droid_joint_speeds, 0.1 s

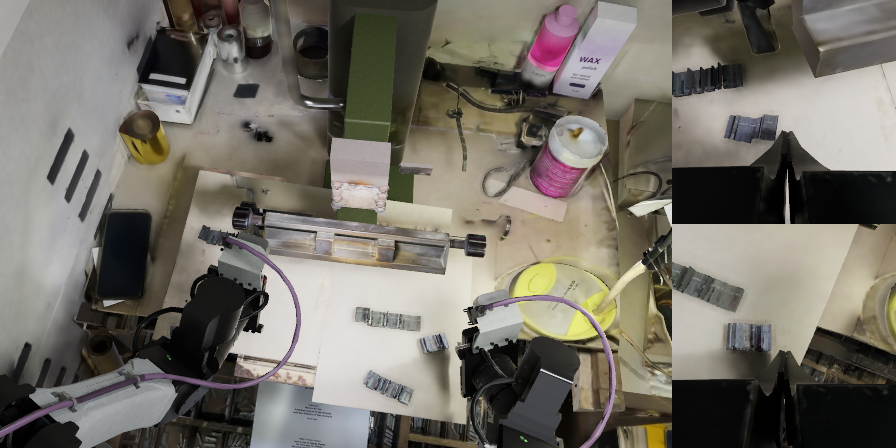R joints -16 51 11 0 -30 -22, 243 -224 35, 77 30 -56, 35 -94 -1, 0. L joints -31 81 19 33 -14 -8, 309 91 38, 85 -21 -48, -24 -97 0, 0. Camera 9 -44 901, 43 2 -90, 9 -100 2

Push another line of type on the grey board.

[0.01, 0.52, 0.14, 0.18, -0.24, -0.28, 1.00, 0.00, 0.30, -0.08, 0.51, -0.03, 0.04, 1.00]
